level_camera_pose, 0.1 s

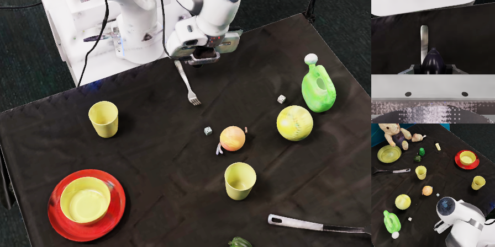R 32 1044 903, -25 97 7, 92 21 32, 38. Camera 1126, 0 84 55, 100 0 0
R508761476475597507592521532038

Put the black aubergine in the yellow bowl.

R501760464476597506593522530032
